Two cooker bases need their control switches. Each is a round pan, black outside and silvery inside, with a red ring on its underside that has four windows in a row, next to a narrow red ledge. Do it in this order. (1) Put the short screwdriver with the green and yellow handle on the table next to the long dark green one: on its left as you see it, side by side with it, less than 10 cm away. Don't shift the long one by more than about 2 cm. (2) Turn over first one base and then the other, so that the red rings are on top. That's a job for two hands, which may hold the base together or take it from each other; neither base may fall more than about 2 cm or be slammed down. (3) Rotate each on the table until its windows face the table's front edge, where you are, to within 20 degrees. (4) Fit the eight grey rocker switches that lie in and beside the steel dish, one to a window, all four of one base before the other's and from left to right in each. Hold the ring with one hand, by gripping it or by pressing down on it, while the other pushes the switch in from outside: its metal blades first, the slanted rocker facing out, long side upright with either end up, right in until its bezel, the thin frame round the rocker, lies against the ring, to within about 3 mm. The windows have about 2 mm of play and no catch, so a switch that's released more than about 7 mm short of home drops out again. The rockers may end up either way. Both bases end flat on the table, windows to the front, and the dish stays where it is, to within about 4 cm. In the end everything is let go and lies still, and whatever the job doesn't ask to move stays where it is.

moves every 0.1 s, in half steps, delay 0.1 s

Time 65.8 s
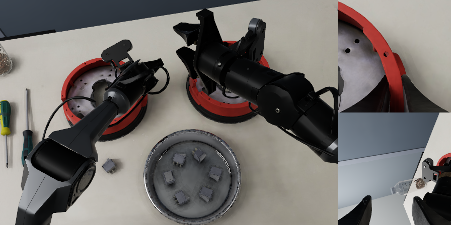C564 R500622349439530573509594468043 L468697375487578562590484540012

L515498464501550504490
L513496464501550504490
L511496465502548502490
L507498467502546502490
L504496470504540503490
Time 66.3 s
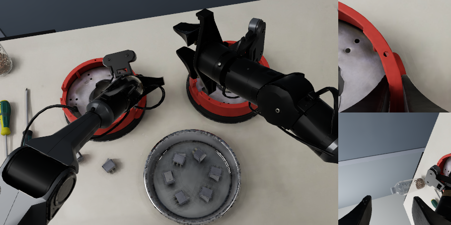C564 R500622349439530573509594468043 L471697367508578562598484508012

L502496474504536503490
L501496478504530503490
L499496482502526502490
L496496483502522502490
L494498485502520502490
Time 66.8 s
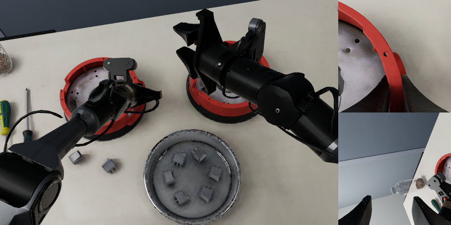C564 R500622349439530573509594468043 L472697362520578559598484487012

L494496485502518500490
L494496487504518501490
L494496487504518501490
L494496489504518501490
L492496489504518501490
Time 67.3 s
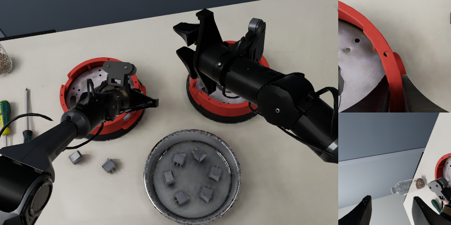C564 R500622349439530573509594468043 L472697358528578556595484474012

L490498488504518503490
L488498486502518502490
L488498484502520502490
L487498480502524502490
L485498476502530502490
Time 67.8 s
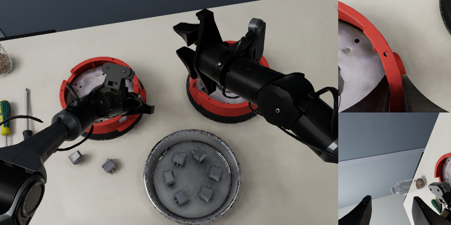C564 R500622349439530573509594468043 L472697355536578552591484461012

L482498471502536502490
L481498467502540502490
L479498465502544502490
L477498462502546500490
L473498462502550500490
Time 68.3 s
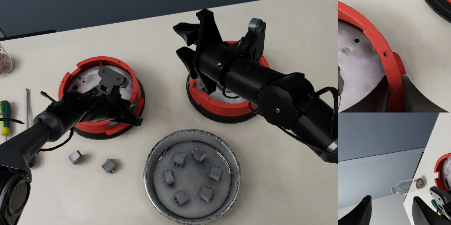C564 R500622349439530573509594468043 L468697349549578540577484438012

L471498463502550500490
L469498465502550500490
L466498469502552502490
L466496473504552503490
L463496476504552501490
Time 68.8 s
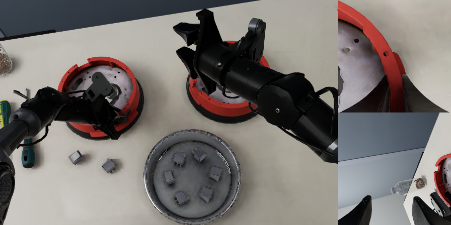C564 R500622349439530573509594468043 L462697341560578520550483415012

L464496483504548501490
L466496487504542501490
L475496492504532501490
L480496497504522501490
L488496500504512499490
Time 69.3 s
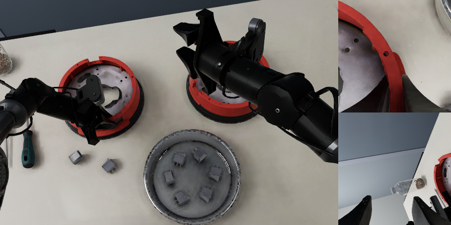C564 R500622349439530573509594468043 L457697337563578503526483405012

L493494503504506499490
L495494507504502499527
L495496507502502498527
L495496507502500498520
L497498504
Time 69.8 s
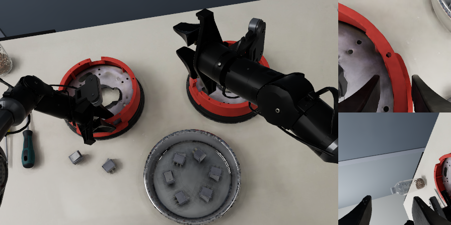C564 R500622349439530573509594468043 L456696338563578503523486404037

hold
hold
hold
L498484498
L496468499
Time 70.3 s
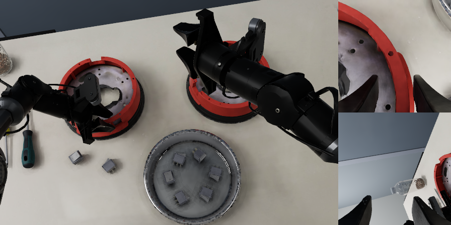C564 R500622349439530573509594468043 L456696338563577503523485404038

L494454499
L492444499
L492458499
L494476499
L496488499
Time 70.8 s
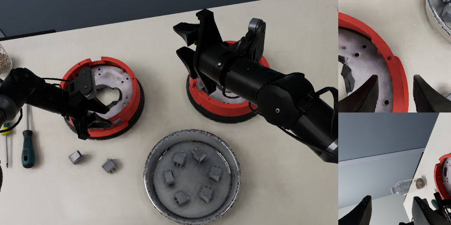C564 R500622349439530573509594468043 L455689338564577502523484404038

L498492500
L498492500
L498492500
L498494500
hold
hold
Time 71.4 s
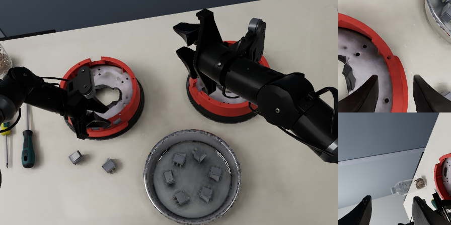C564 R500622349439530573509594468043 L454688338564577503523485404038

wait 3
R505508507503498492500 L500496500
R510516514507496483500 L500492500
R524538528514488462500 L502488500
R535558539518482444500 L502484500
R542570548522474430500 L502486500
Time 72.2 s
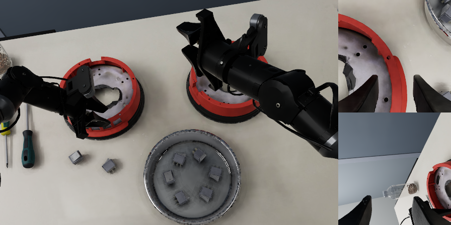C564 R504628354442536573526593475043 L454687338563577503524484404038

R545572553525468427500 L502492500
R549572555525462427500 L502496500
R549572555525456427500
R549574555522452428500
R549574555522448430500
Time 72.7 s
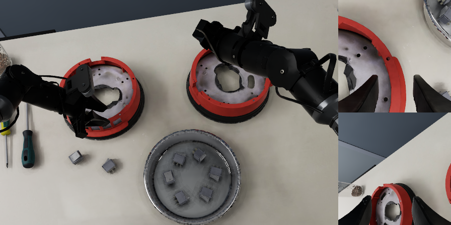C564 R514644366447553566572569503043 L454686337563577503524484404038

R549574555522442434500
R549574555521440438500
R549574555520436442500
R549574555520434446500
R547572553522430449500
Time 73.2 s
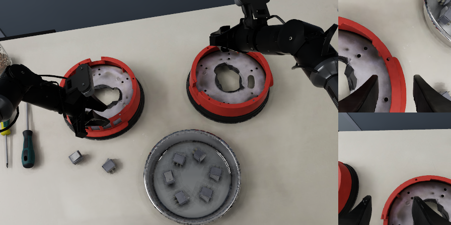C564 R526662379448568552584530545043 L454686338563577503523485404038

R547570553523428453500
R545568553524426457500
R545568553526426459500
R538564544525432467500
R531562537524438473500
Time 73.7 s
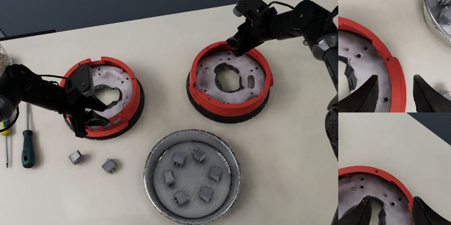C564 R537679391448576538555495583043 L454686338563577503523485404038

R519546523517458482500
R508530511509474491500
R497510504504488499500
R494496499502494500500
R494490499
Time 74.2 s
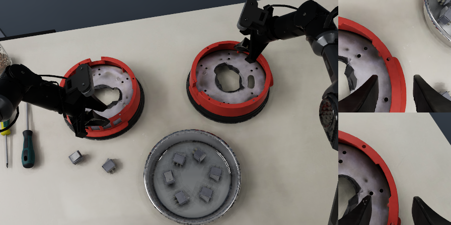C564 R540688394448578534537485592043 L454686338563577503523485404038

R494488499
R494488499
R494492497
R495494495
R494496497
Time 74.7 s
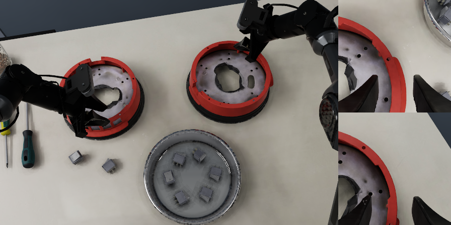C564 R540687394447578534537484592043 L454686338563577503523485404038

R496496497
R496496499
R498496500
hold
R500504502
R502510502
R503524505
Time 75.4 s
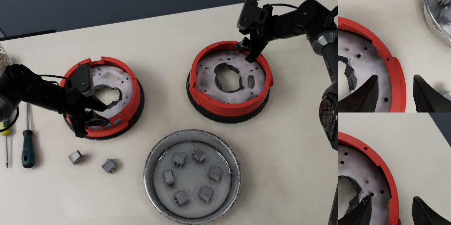C564 R540687394447578534536485592043 L454686338563577503523485404038

R505538507500504500500
R505550509
R509558507
R507550505500504498500
R507540505
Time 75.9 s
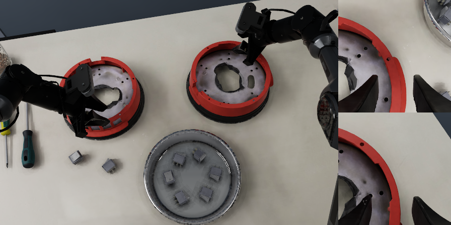C564 R540693395447577534538485591043 L454686338563577503523485404038

R507526505
R506518503
R506514501
R506514501
R506514501
R506514501
R506512499500500498460
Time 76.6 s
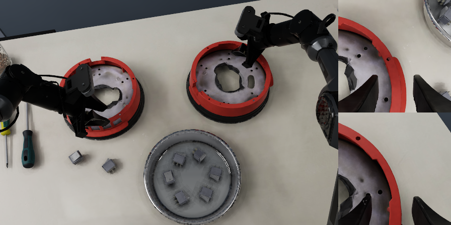C564 R540695396447577535539485591043 L454686338563577503523485404038

R504508499500500498460
R502504500500500498473
R500502498498500500488
R500502498498500500488
R500502498498500500488
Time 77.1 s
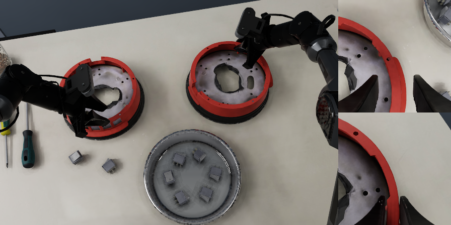C564 R541696396448577536538484591013 L454686338563577503523485404038

R503502496498506500490
R507502495498510500490
R513502492498520502490
R518502488498528502490
R527502484498538502490
R531504480498544502490
R533504479498548502490
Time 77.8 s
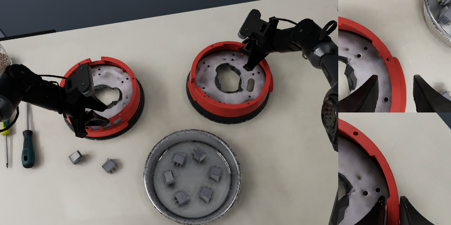C564 R546696394456577546556484581013 L454686338563577503523485404038

R534502477498548502490
R530502474497546504490
R528502474499542504490
R522504475499538504490
R516502476500534502490
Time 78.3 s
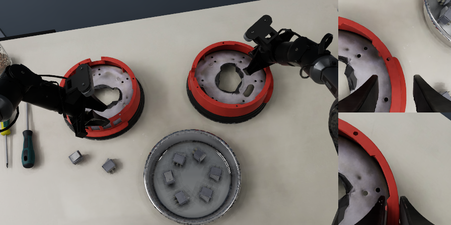C564 R553696390472577557578483560013 L454686338563577503523485404038

R511502477497528504490
R507504479497526504490
R507504479498522502490
R507502479497522504490
R505504479497520504490
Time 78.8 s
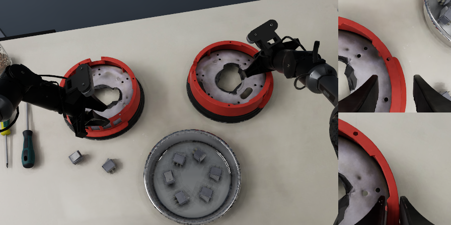C564 R555696387483577561587483545013 L454686338563577503523485404038

R505504479498520502490
R505504479498520502490
R505504479498520502490
R505504479498520502490
R505504479498520502490
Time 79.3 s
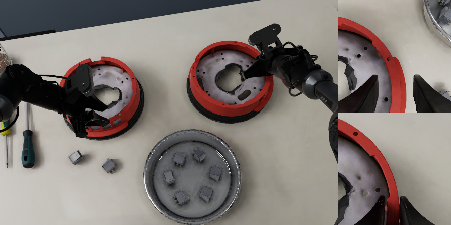C564 R557696384491577563593483534013 L454686338563577503523485404038

R506504475498524502490
R506504473498526502490
R507504469497530504490
R507504467498532502490
R507504463498538502490
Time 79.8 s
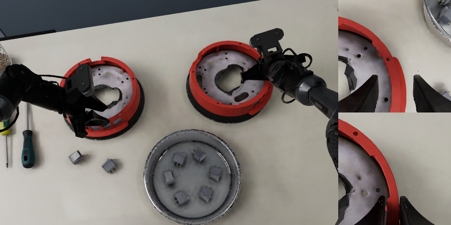C564 R558696380501577563597484518013 L454686338563577503523485404038

R508504459498544502490
R509506453498548502490
R509504451498552502490
R507504449500552502490
R506504446500554502490
